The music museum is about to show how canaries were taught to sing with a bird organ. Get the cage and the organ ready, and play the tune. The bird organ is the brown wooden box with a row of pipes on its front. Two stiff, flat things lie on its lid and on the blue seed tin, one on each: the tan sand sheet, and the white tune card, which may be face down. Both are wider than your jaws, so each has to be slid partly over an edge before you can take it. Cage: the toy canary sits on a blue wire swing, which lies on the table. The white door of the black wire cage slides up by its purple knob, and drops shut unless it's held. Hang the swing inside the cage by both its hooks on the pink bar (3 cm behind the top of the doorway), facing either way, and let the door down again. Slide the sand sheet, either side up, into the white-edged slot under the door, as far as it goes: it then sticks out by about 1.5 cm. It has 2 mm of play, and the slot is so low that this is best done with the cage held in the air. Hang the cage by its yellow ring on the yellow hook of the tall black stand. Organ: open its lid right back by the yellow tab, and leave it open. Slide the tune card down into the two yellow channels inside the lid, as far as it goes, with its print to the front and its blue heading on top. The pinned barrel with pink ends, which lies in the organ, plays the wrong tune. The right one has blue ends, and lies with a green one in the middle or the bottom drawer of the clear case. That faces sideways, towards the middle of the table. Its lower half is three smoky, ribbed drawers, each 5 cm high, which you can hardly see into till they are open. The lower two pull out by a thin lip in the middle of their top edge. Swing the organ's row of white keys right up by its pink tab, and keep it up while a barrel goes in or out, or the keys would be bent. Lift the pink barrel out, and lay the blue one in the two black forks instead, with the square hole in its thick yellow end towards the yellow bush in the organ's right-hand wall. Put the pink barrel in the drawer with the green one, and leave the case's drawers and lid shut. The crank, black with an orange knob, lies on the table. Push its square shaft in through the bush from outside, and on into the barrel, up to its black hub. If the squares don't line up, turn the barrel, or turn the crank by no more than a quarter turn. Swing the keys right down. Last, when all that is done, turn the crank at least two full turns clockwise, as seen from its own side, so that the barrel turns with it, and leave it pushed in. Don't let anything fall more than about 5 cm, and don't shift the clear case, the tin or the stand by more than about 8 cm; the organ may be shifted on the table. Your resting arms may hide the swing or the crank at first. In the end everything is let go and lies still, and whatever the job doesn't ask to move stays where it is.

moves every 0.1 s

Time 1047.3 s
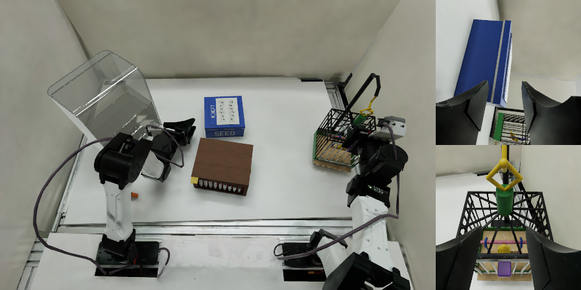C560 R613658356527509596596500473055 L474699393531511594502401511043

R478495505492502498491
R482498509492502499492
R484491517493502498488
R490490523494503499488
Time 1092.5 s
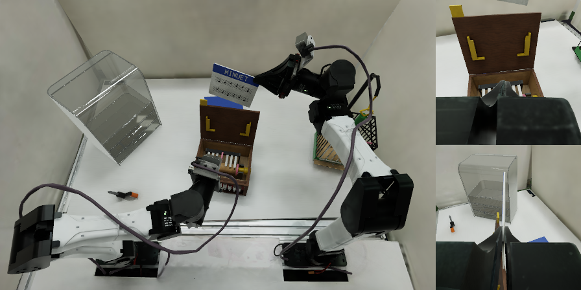C560 R527618374406487531531505595003 L500654331532499595595499468000

R518482461501485499499
R509500470499488498499
R503512476499491497499
R492523488498494498499
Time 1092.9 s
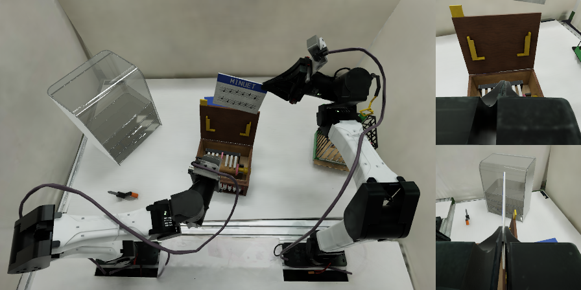C560 R530617365403488521520504598003 L500654331532499595595499468000

R486524499498497499499
R482522507
R481522511498500500499
R483522515497502501499
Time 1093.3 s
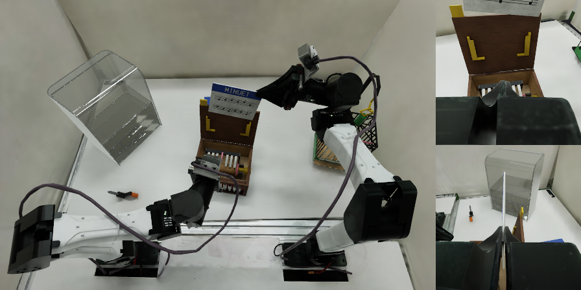C560 R526621363402489517517503599003 L500654331532499595595499468000

R488523518496503501499
R493522521494503501499
R497519521494503501499
R499516520494503501499
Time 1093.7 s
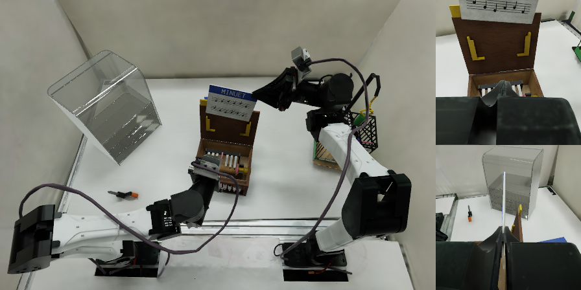C560 R524625366402489518517506598003 L500654331532499595595499468000

R500513519494503501499
R501510518495502502499
R502509518495502502499
R501507517496502502499
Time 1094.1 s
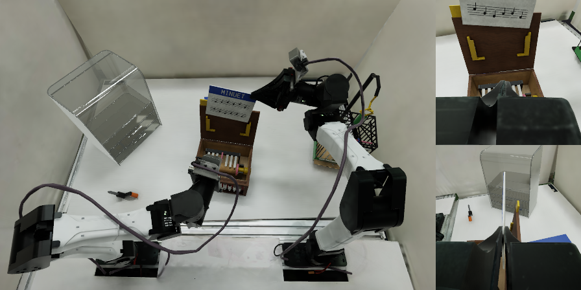C560 R524628368402489518517510598003 L500654331532499595595499468000

R501504513497502501499
R501500510
R501499510
R501499510
R501499510
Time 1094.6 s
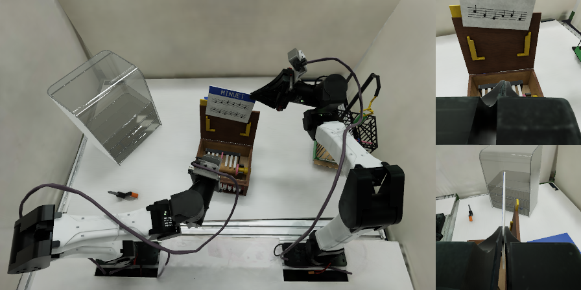C560 R524629369402489518517511598003 L500654331532499595595499468000

R501499509
R501500508
R501500505
R501500503
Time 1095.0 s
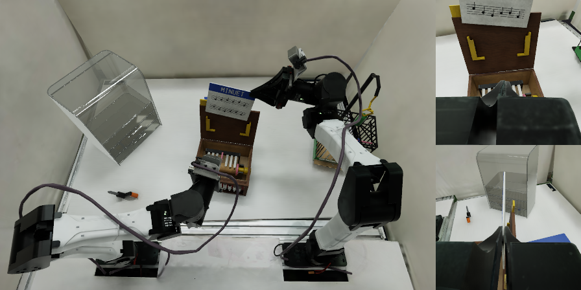C560 R524629371403489520519512598003 L500654331532499595595499468000

hold
hold
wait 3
R500504501500499500499
R501508502500498500499
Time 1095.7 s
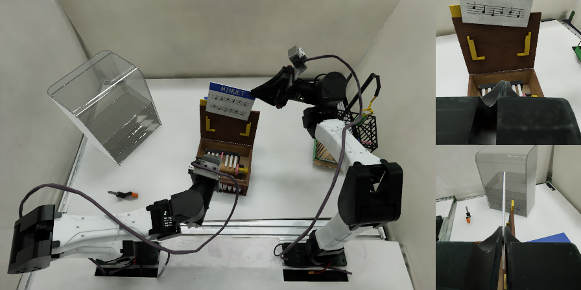C560 R524629372403489521519513597003 L500654331532499595595499468000

R501512505
R502512506500498499499
R501516503499497499499
R501519500499497499499
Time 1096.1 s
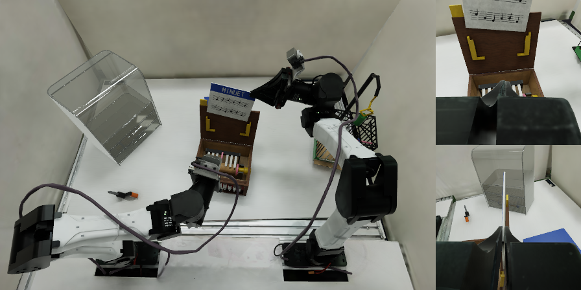C560 R525634375403489521520516597003 L500654331532499595595499468000

R500515497500497499499
R496516493502497499499
R493517490503496499499
R493517490503496499499
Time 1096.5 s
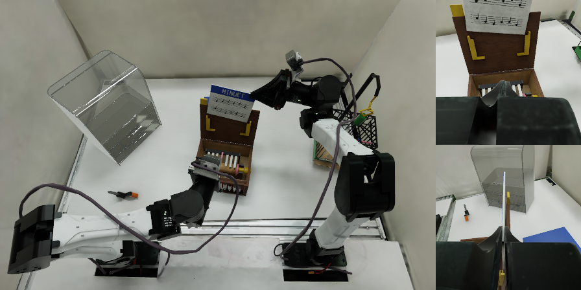C560 R525636375403489521519516597003 L500654331532499595595499468000

R494515491502496498499
R495512492502497498499
R500512493500497499499
R503512493
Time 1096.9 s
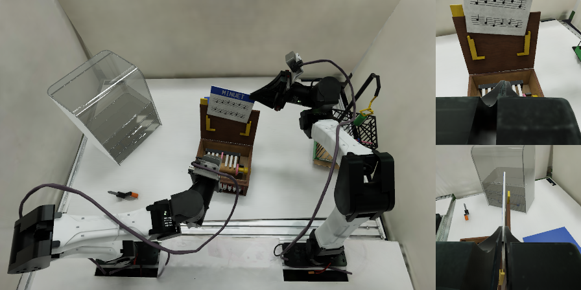C560 R525636375403489520519515597003 L500654331532499595595499468000

R506512493499498499499
R504512493
R506508496499499499499
R507503498501500500499
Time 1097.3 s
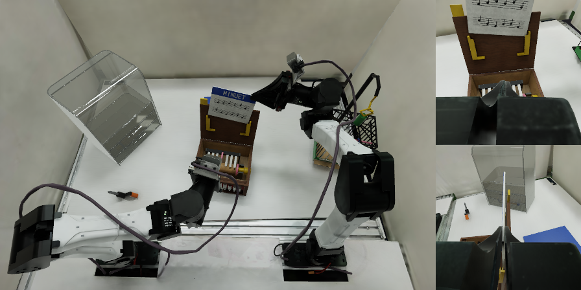C560 R526637375403489521519516597003 L500654331532499595595499468000

R506503497
R504503497
R502504496
R501505496
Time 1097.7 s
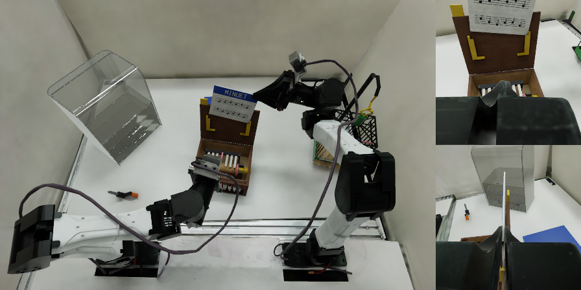C560 R527636375403488521519517597003 L500654331532499595595499468000

R501505496
R501505496
R501506497
R501506498
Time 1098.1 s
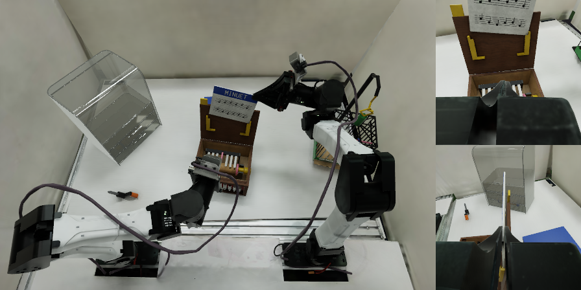C560 R527636374403488520519515597003 L500654331532499595595499468000

R501505498
R501505499
R501504499
R501503500
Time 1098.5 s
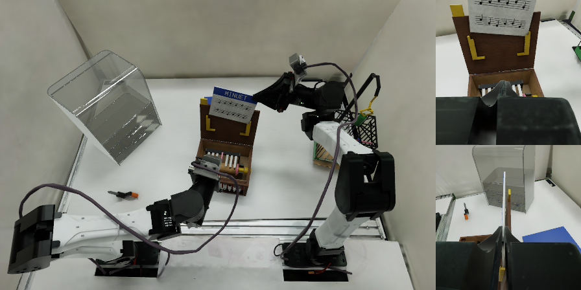C560 R527637374403488520519514597003 L500654331532499595595499468000

R501503500
R501503500
R501502500
R501502500
R500502500
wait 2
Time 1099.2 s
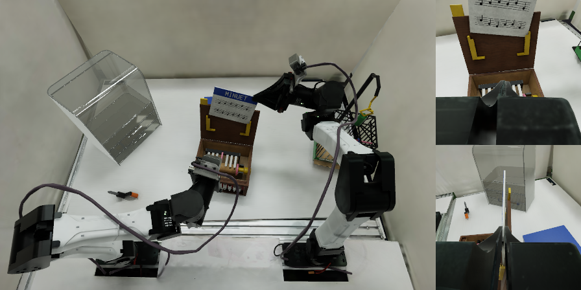C560 R527637374403488520518515597002 L500654331532499595595499468000

hold
hold
hold
R495493498502499497499
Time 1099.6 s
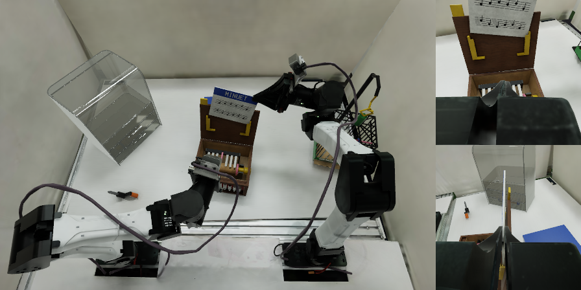C560 R527638374403489520518515597002 L500654331532499595595499468000

R491487496503498494499
R489489497501497491499
R488486497502497490499
R489488500501498492499
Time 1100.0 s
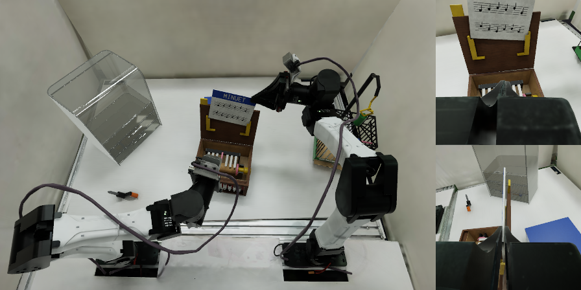C560 R526640375402497518517519597002 L500654331532499595595499468000

R490490502501500494499
R492492503502501495499
R492493504502501496499
R493494506502502497499
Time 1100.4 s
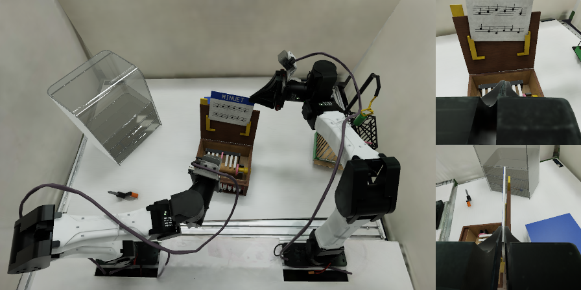C560 R525640375401503517517519597002 L500654331532499595595499468000

R492496504501501498499
R491498502
R491498501501500499499
R492496502
